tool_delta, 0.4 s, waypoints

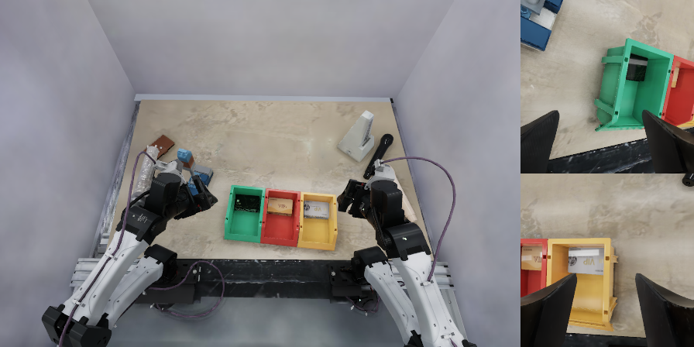R 277 791 347, -9 61 79, 97 23 -6, 64. L -178 815 347, 31 69 65, 87 -49 10, 86. Camera 972, 0 88 48, 100 0 0

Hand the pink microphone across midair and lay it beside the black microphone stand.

R552613582504459470499
